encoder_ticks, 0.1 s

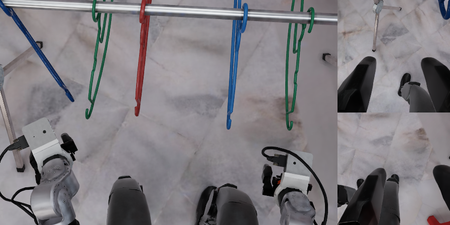R joints 20 -4 -8 -13 2 47 15, 187 -212 662, 58 -3 -82, -12 -99 -5, 50. L joints 8 8 23 -31 -31 76 27, 214 274 730, 50 35 -80, 48 -88 -8, 50. Camera 92 26 1706, 20 1 -98, 5 -100 0
2281,2001,1961,1904,2067,2580,2214,50,2135,2136,2308,1694,1696,2915,2351,50

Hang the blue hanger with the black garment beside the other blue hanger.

2280,1988,1955,1828,2079,2659,2222,50,2077,2131,2346,1689,1683,2973,2376,50
